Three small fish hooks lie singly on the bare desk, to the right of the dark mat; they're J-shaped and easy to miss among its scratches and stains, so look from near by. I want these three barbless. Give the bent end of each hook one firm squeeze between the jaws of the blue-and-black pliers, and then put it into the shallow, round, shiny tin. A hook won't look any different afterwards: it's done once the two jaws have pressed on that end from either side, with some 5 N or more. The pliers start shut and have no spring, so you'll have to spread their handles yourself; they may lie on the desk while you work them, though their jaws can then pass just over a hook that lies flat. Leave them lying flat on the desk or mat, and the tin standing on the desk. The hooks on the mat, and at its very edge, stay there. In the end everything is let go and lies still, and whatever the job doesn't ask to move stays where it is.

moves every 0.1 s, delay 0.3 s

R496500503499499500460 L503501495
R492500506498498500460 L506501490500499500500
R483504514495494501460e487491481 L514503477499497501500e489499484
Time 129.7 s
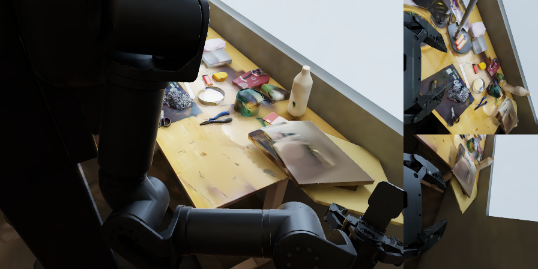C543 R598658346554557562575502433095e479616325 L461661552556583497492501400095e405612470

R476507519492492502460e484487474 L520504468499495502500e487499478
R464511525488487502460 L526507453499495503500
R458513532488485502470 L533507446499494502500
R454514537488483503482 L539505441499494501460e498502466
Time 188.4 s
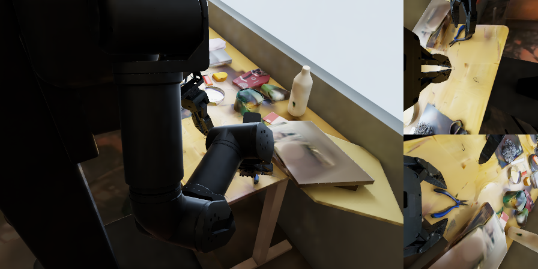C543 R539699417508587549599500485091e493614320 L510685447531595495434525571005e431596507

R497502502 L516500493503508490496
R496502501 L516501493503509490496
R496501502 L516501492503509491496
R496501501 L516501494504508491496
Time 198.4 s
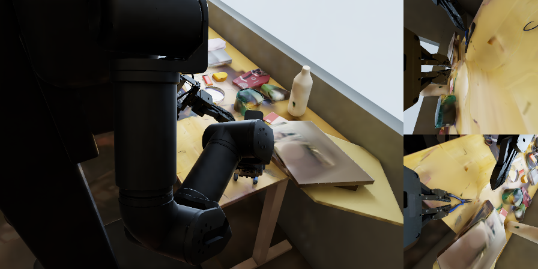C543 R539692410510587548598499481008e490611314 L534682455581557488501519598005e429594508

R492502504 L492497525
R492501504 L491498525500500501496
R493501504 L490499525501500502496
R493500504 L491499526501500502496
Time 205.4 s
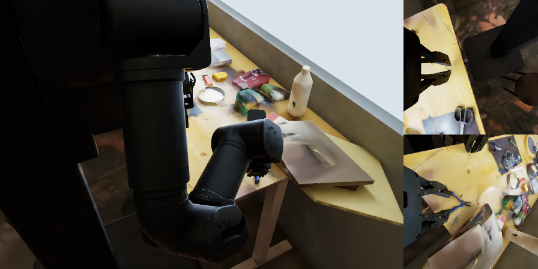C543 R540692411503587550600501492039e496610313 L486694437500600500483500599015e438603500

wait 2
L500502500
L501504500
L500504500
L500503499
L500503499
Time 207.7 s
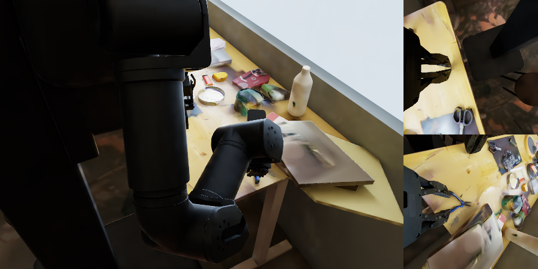C543 R540692411503587550600501492039e496610313 L486696437500600500483500599006e438603500

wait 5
R498500503500505500516 L500496500
R497501507500510500516 L500491500
R496503511501507501530 L508483500500499499494
R498505511501502501523 L515478501500497498494
R501510509500500500534 L522481501499491496494
R501512511500500500524 L523487500498485494494
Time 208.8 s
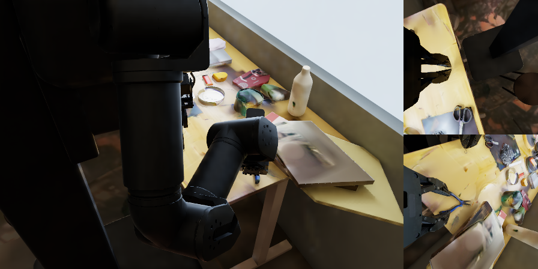C543 R540692413507587549599500485053e493612316 L485693437499600500483500599006e437603500

R500510507500500500516 L521493499498482493494
R500506504500500500506 L519497498498482493494
R500506500 L518499498496482494494
R500507500 L518499498496483494494
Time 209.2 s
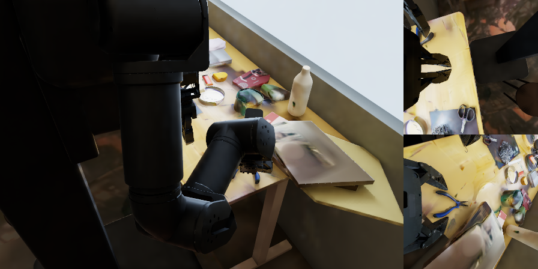C543 R540696417508587550599501484087e493614320 L494686437506600499467503595006e436602500

R500508499 L518500499496483494494
R500507499 L517500496495482494494e485509487
R500506499 L516500497495482493494e484510485
R499506500 L515500496494483494494
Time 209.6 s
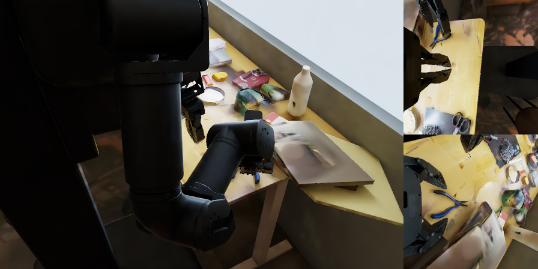C543 R540698418508587550599500484090e493614321 L502686438515599498445510583006e431604498

R499505500 L514500496494483494494
R499504500 L516500498494482494494
R499503500 L513501497493483495494
R499502500 L514500498493483494494
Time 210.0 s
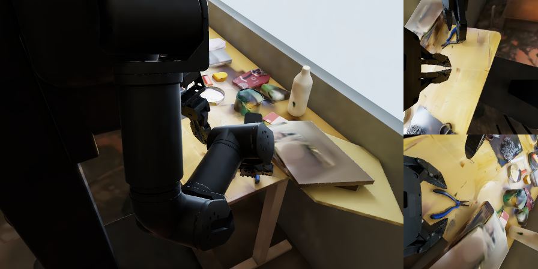C543 R540700417508587549599500484090e493614321 L509686437525597496427522565006e426607493

L513500498492483494494
L512501498492483495494
L512501499492483495494
L513501498491484494494
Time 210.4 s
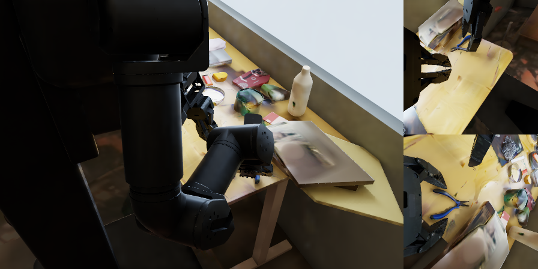C543 R540701418508587549599500484090e493614322 L515685437535594494416534541006e422610487

L512501499491484495494
L512501500491484495494e489507476
L512500498490484495494e489506475
L510502499489483495494
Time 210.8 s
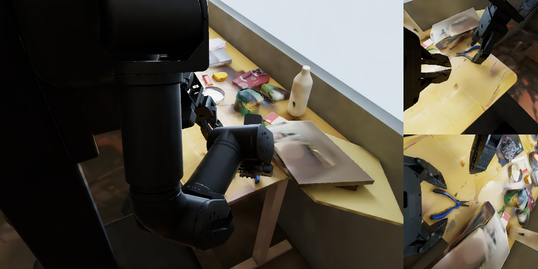C543 R540701417508587549599501484090e493614322 L520685437544590493412545516006e418613481

L511501500489484495494
L510501500489485496494
L511500501489485495494
L511501500489484495494
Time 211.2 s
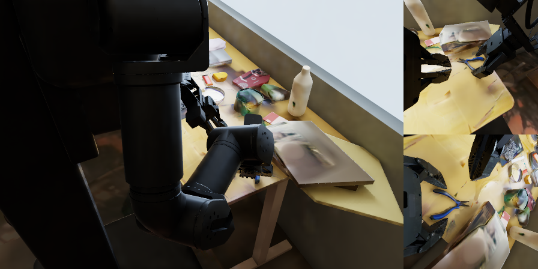C543 R540701417508587549599501484090e493614322 L525685437553584491415552488006e414615472

L510501501488485496494
L510501500488486496494
L511500502488485495494
L510501500487486495494
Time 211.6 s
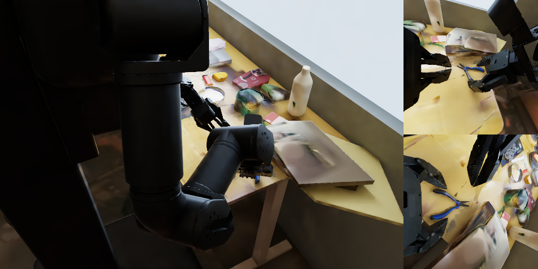C543 R540701417508587549599501484090e493614322 L530685436561579489424553461006e411616464

L509501501487487496494
L509501503487486496494
L510501502486486495494
L509503501486487496494e501500494
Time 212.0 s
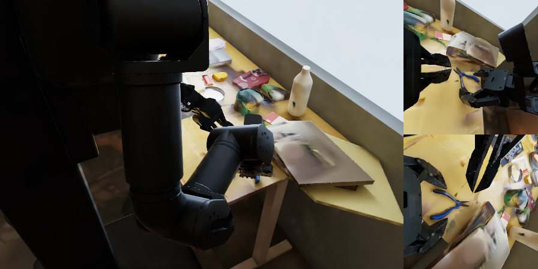C543 R540701417508587549599501484090e493614322 L534685436568572488438548438006e409617456

L509504503486488496494e502501499
L510503503487489496494
L509504504486488496494
L508505501485488496494e503501497
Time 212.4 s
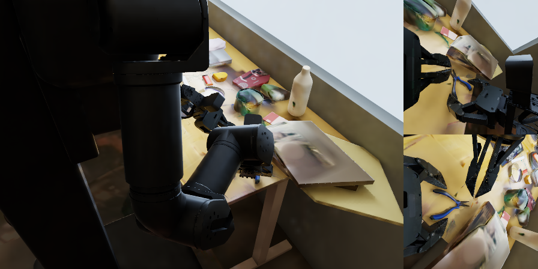C543 R540701417508587549599501484090e493614322 L538685436575565487455535418006e409617451

L507507503485489496494e503501504
L508506503486491496494
L507505504488492497494
L506504503490493497494e505502506
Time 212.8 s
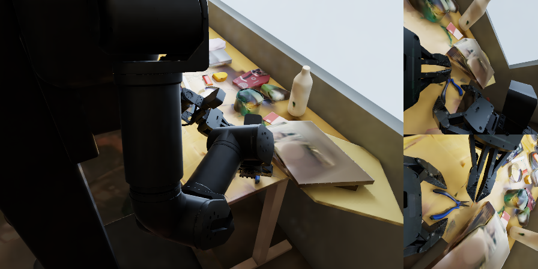C543 R540701417508587549599501484090e493614322 L542687436581557486471518406006e409617448

L503504503494495498494e503501514
L502503502497498499494
L502500500
Le501500504
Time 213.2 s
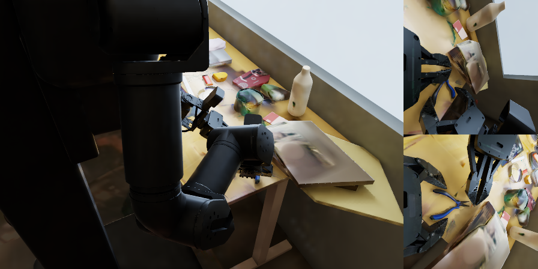C543 R540701417508587549599501484090e493614322 L544689436585551485482502402006e411618449

hold
hold
hold
hold
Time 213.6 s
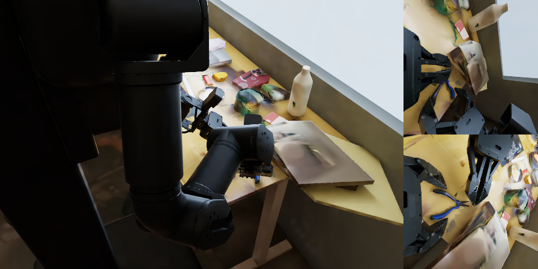C543 R540701417508587549599501484090e493614322 L544689436585550485483500401006e411618451

L501500499
L500501497
L499502496
L499502497e502500514
L499502497e502500517
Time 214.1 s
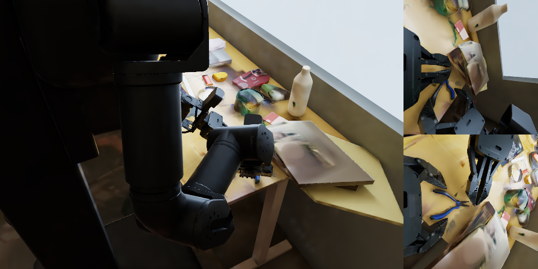C543 R540701418508587549599501484090e493614322 L544689436586550486483500401006e411618452

L499502497
L499502496
L498502498
L499502499e502500510
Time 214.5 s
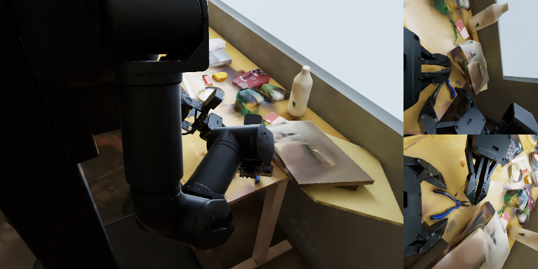C543 R540701417508587549599501484090e493614322 L544690435586550486484500401006e412618455

L500503499e503500512
L500504500
L500503500
L499503500
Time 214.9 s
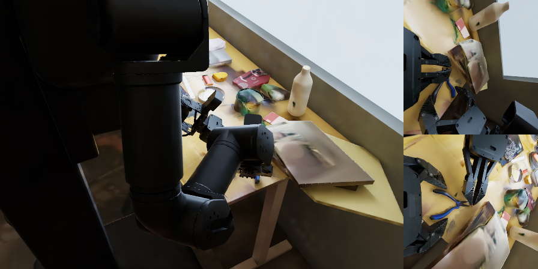C543 R540701418508587549599501484090e493614322 L544691435586550486484500401006e412618457

L499502500
L499502500e503500509
L500502500e503500510
L500502500
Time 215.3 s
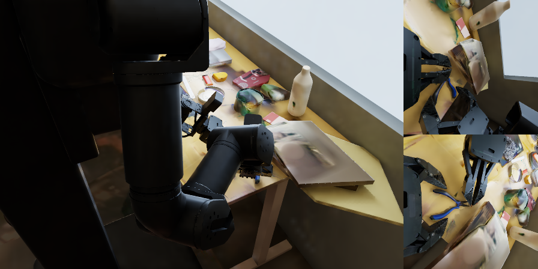C543 R540701418508587549599501484090e493614322 L544692435586550486483500401006e413618458

L499502499
L499503500
L499503500
L500500500
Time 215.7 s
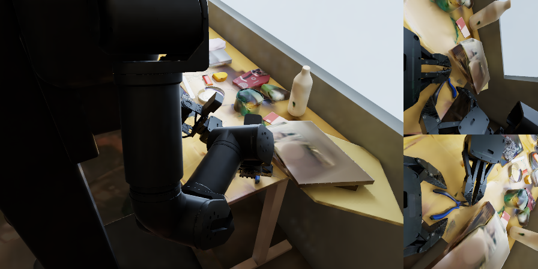C543 R540701418508587549599501484090e493614322 L544692434586550485483500401006e414618460

hold
hold
hold
hold
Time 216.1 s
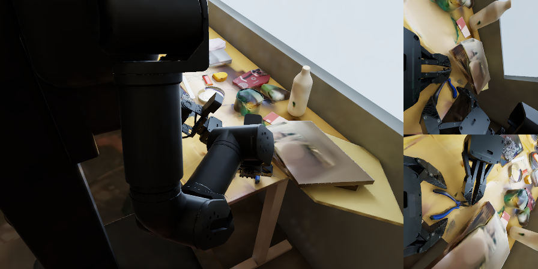C543 R540701418508587549599501484090e493614322 L544693435586549485483500401006e414618460

R500499499500500500494
R500499498500500500494
R500497497500500500488
R501496496499500500488
R501495496499500500488
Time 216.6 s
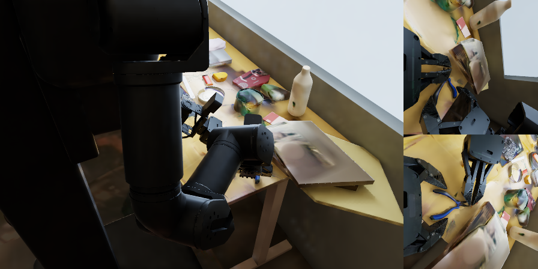C543 R540701418508587550599501484089e493614322 L544692434586550485483500401006e414618460

R500496496500500500488
R500496496500500500488
R500497495500500500488
R500498496500500500488
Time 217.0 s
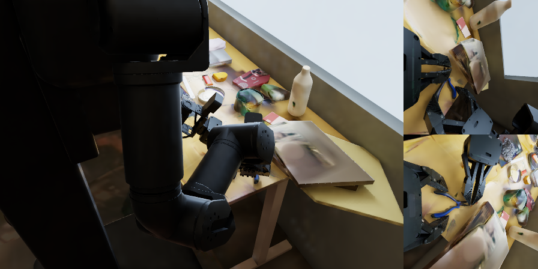C543 R540699417507587549599501484076e493614321 L544693434586550485483500401006e414618460

R500499496499500500488
R500499497499500500488
R501500498500500500488
R501500498500500499488
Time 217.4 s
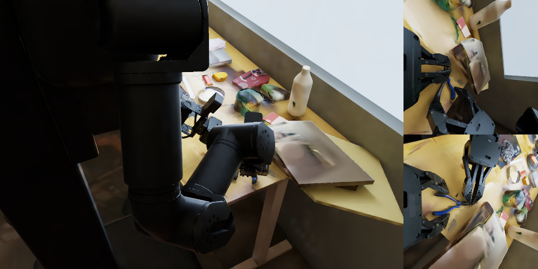C543 R539698416507587550599501484066e492614320 L544692434586550485483500401006e414618460

R501500499500500499494
R501500499499500500494
R501500499499500500494
R501500499500501500504
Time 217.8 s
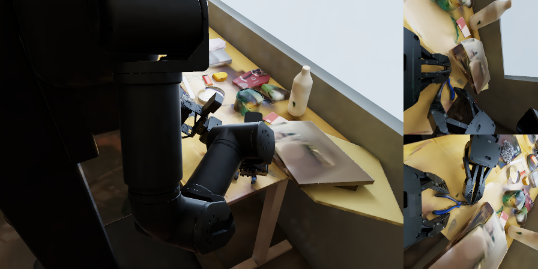C543 R539698416507587550599501484063e492613319 L544692434586550485483500401006e414618460

hold
hold
hold
hold
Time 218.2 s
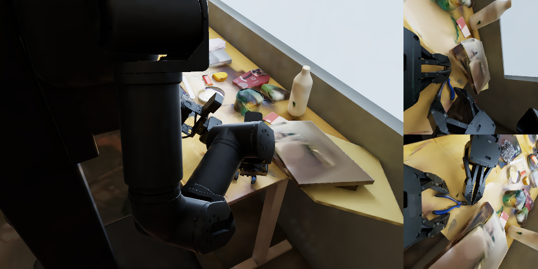C543 R539698416507587549599501484063e493613320 L544692434586550485483500401006e414618460

R501501500500499500514
R501501500500499500514
R500500501500499500511
R499499503500499500505
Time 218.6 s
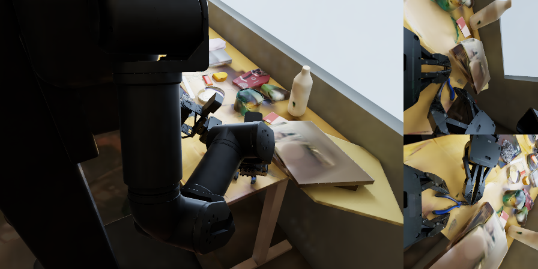C543 R539698416507587549599501484064e492613320 L544692434586550485483500401006e414618460

R498493503 L501498502
R498487502 L501496503e500499509
R498486501 L501488506e498497512
R498490497 L502482505
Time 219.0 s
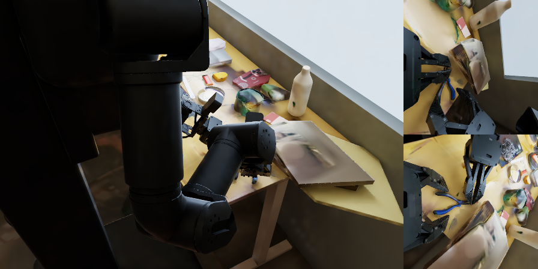C543 R540698415507587549599501484076e493613319 L544692435586550486483500401006e414618461

R497487492 L502473503
R496482487 L500469501
R496475483 L498467504
R495471480 L497468508
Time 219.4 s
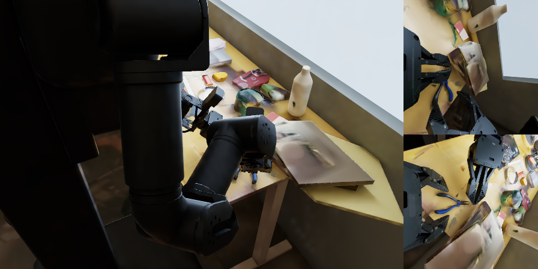C543 R540693414507587549599501484076e493612317 L544688437585550486483500401006e413617464

R495474482 L494475517500500501494
R495478485 L492480523
R495486490 L490489528500500501494e487491509
R497491495 L489495529500500502494e487492508
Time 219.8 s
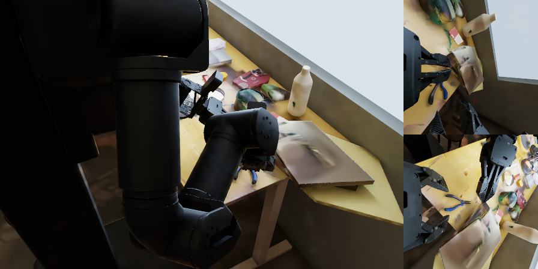C543 R539683407508587549599500484076e492609311 L543676441585550486484500401006e409614468

R496496498 L488499530
R497498500 L489499531501501501494
R497500501 L489500530501501502494
R498500502 L489499530
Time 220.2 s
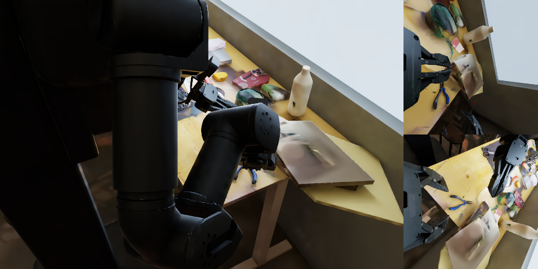C543 R538677403508587549599500484076e492606307 L539672452584552486484500401006e404611473

R498500502 L489499530500500502494
R498500501 L488501531500500503494e492492507
L489501531501500503494e493493505
L489501531
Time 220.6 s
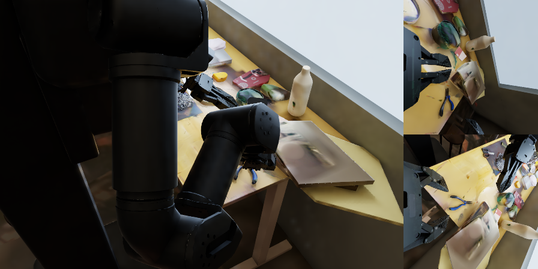C543 R538677403507587549599500484076e492606306 L535672465583554486483500401006e401607479

L488501530500500503494
L488501531500500503494
L489500531501500503494
L488501531501500503494
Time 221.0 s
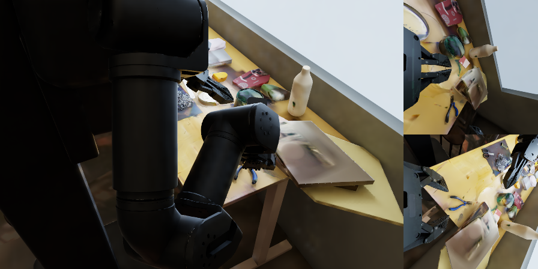C543 R538677403507587549599501485076e492606306 L531672478581557486483500401006e398603483

L489500530500500503494
L489500531500500503494
L489501531501500503494e499495506
L488501531501500503494e499496505
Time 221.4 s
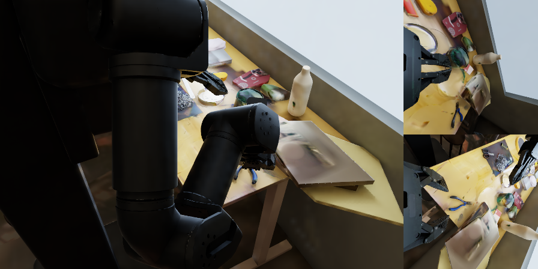C543 R538677404507587549599501485076e492606306 L526672490579561487483500401006e397599488

L488501530500500504494
L488501531500500504494
L490503531501500503494
L491506530501500503494
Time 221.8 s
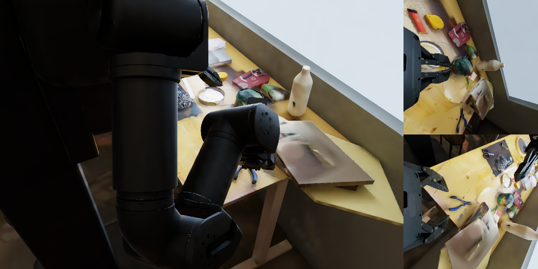C543 R538677404507587549599501485076e492606306 L522672503576564487483500401006e397597491

L493516524500500504494
L495523519500500504494
L497529508500501504494
L500530502500501503494e514515493
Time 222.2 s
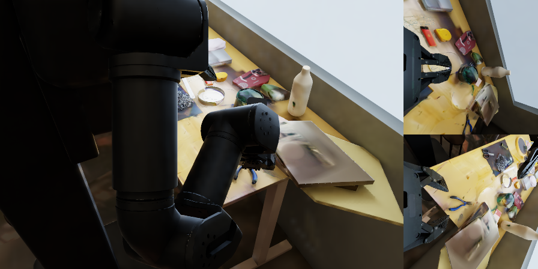C543 R538677404507587549599501485076e491606306 L517675516572568488484500401006e398594495

L501526497500500503494e512515492
L502522497
L502514498500500501494
L501509497
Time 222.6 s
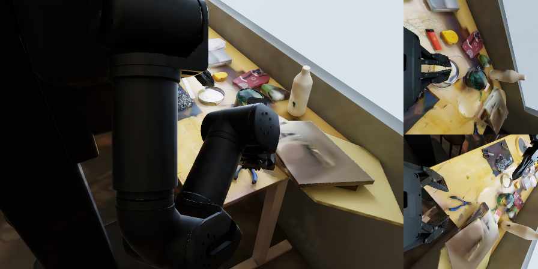C543 R538677403507587549599501485076e491606306 L516686520568572489483501401006e403598495

L501504497499501501514
L501502497499501501509
L501500497500501500507
L500500497
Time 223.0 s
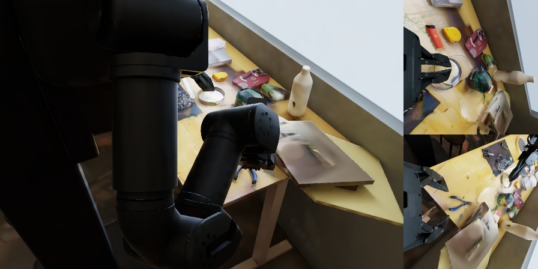C543 R538677403507587549599501485076e491606306 L516691520567574489484501401007e405600494

L500501497
L500500498
hold
hold
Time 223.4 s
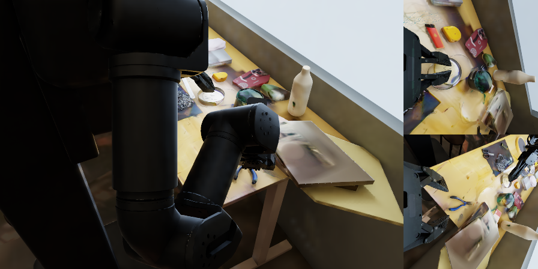C543 R538677403507587549599501485076e491606306 L516691520567574489483500401014e406600494

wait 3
L499497500
L499493500
L496483501500499500540
L493475502500499500540
L485469505501500506540
L478466506502500511529
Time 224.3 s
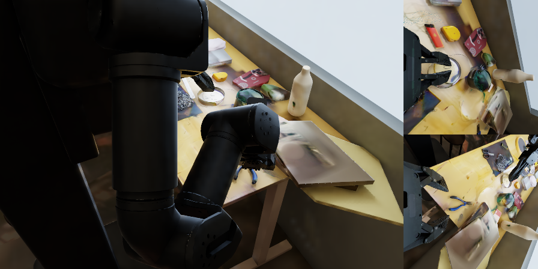C543 R538677403507587549599501485076e491606306 L516689519567574488483500402018e405599495

L483466506503500510518
L484473504503500509510
L489483503502500506500
L494489503501500503500e499497501
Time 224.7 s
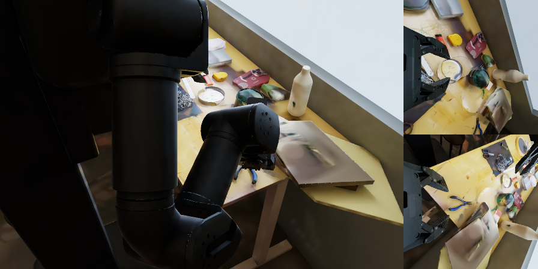C543 R538677403507587549599501485076e491606306 L509677521559580489483499401063e399591499

L497496501e499502498
L501498500
hold
hold
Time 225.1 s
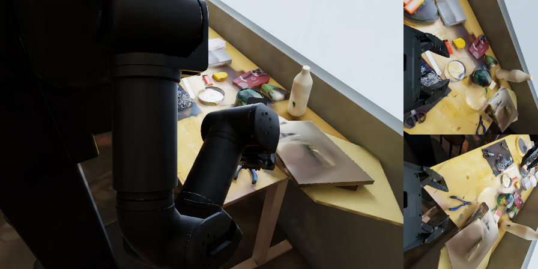C543 R538677403507587549599501485076e491606306 L505671521552585491483500401070e398587502

hold
hold
hold
hold
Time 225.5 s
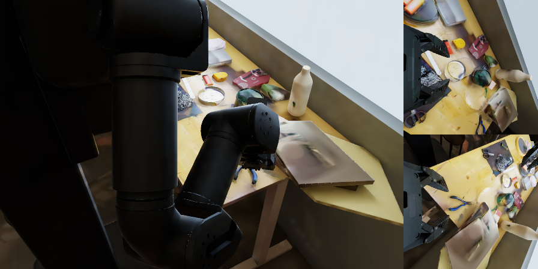C543 R538677403507587549599501485076e491606306 L505670521552585491483500401070e398587502

hold
hold
hold
hold
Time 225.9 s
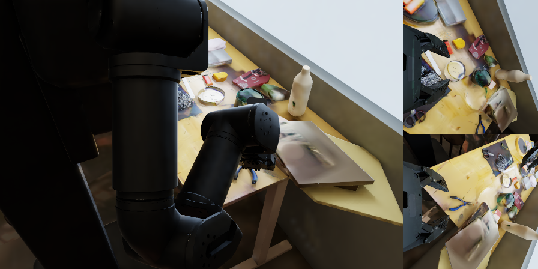C543 R538677403507587549599501485076e491606306 L505670521552585491483500401070e398587502

hold
hold
hold
hold
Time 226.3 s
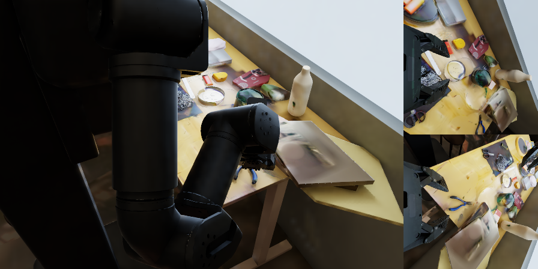C543 R538677403507587549599501485076e491606306 L505670521552585491483500401070e398587502

done
